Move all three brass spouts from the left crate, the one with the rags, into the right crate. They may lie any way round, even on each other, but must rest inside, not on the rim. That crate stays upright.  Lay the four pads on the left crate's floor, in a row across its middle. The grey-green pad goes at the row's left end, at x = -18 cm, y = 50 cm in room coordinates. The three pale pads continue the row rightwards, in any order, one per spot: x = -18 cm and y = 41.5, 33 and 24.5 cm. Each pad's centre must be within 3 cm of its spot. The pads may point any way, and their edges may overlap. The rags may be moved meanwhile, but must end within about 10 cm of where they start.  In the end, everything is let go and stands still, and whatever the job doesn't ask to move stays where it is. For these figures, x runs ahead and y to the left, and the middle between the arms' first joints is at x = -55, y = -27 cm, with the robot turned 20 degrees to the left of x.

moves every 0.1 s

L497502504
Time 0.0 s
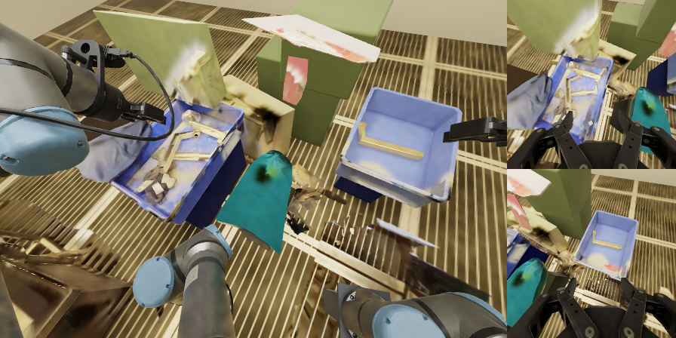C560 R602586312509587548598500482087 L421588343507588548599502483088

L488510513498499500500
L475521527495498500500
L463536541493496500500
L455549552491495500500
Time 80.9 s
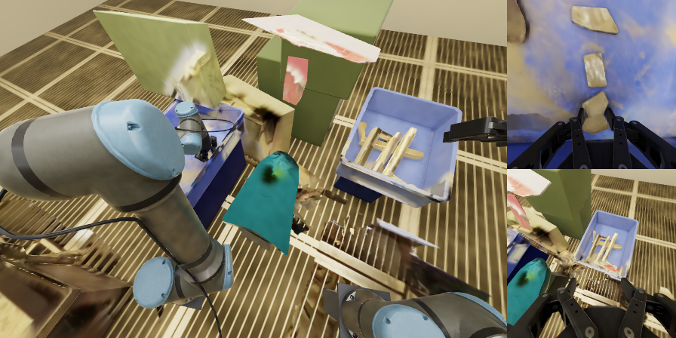C560 R602586312509587548598500482087 L428693379500600500550500587049

L500501500500500500517
L500501500500500500517
L500501500500500500517
L500500500500500500511
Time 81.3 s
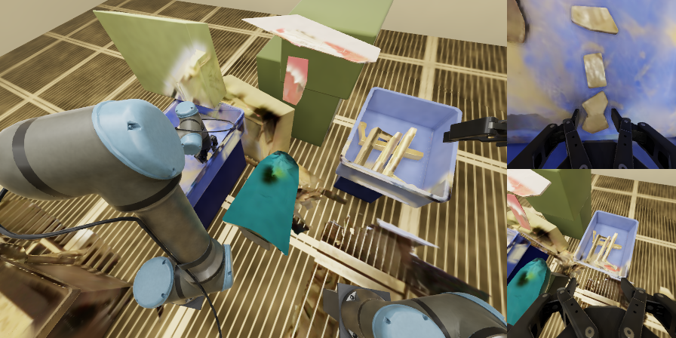C560 R602586312509587548598500482087 L428693379500600500550500587066

L500495500
L500491500
L500487500
L500486501
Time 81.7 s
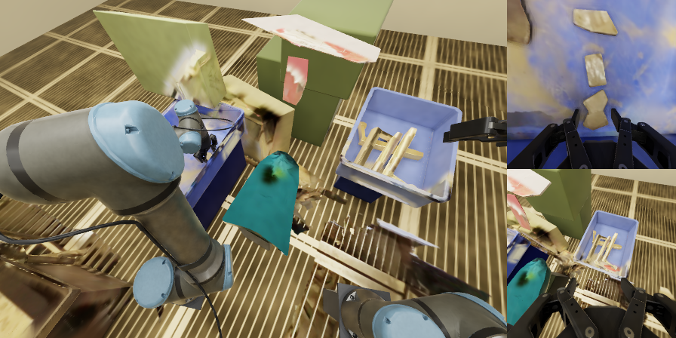C560 R602586312509587548598500482087 L428690378500600499550501587066

L500485501501500500523
L500485502501500500523
L500490501501500500522
L500495501500500500508
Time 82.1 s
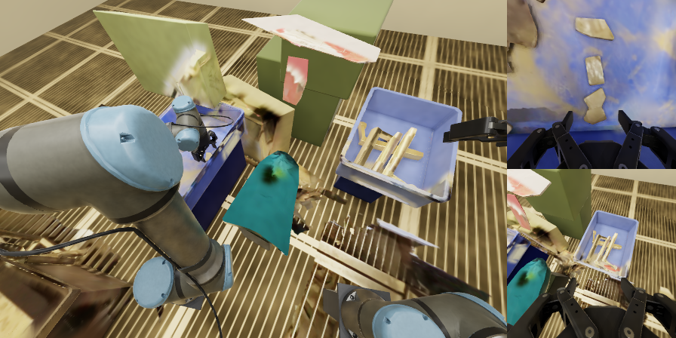C560 R602586312509587548598500482087 L428686379500600500550500587088

hold
hold
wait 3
L494500503501500501500
L480503509504501503500
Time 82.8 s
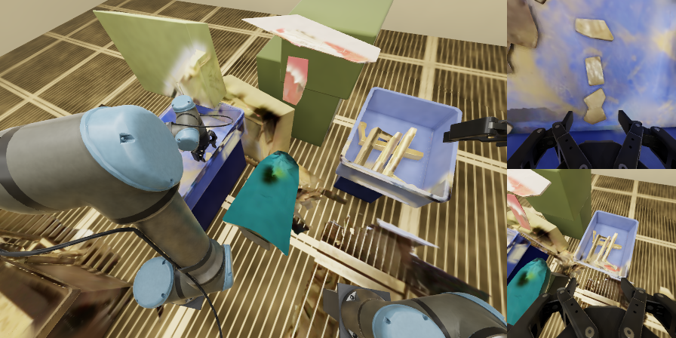C560 R602586312509587548598500482087 L427686379499600501550500587088

L459506518507502506500
L439510522510503509500
L423510523511504512500
L412509519512504515500
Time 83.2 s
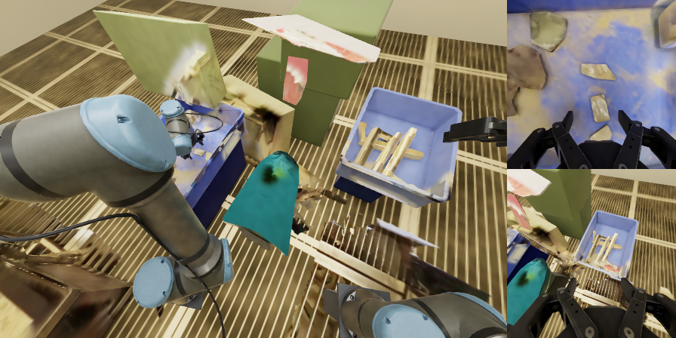C560 R602586312509587548598500482087 L405688388488598514554495584088

L407506514511503517500
L407503507510502518500
L413500500508501517500
L425498494506501516500
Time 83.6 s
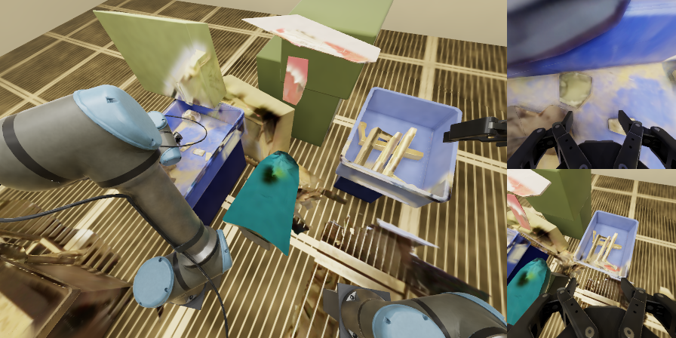C560 R602586312509587548598500482087 L372689390467591526557497582088

L442498491504500513500
L463498493502500508500
L483500496500500503500
L496501498
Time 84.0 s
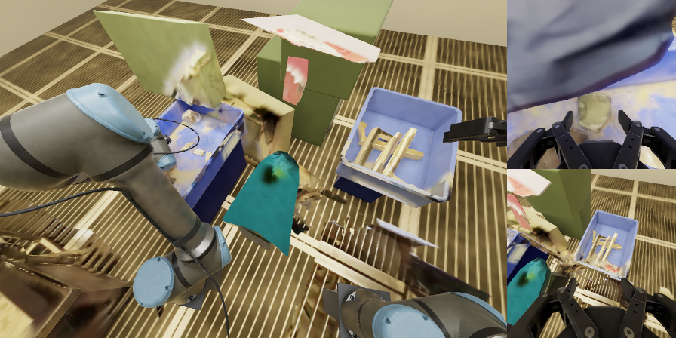C560 R602586312509587548598500482087 L360688388459587529557500582088

hold
hold
hold
L499504500
L497507501
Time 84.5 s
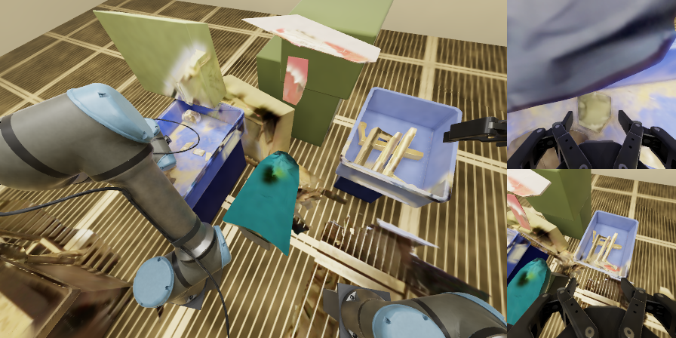C560 R602586312509587548598500482087 L360689388459587528557500582088

L495509502
L494508503
L497505502
L497505502
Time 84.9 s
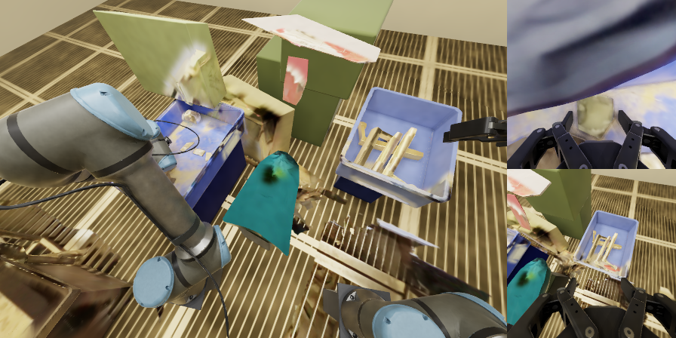C560 R602586312509587548598500482087 L358691389459587528557500582088

L497505502
L496506502
L498503501
hold
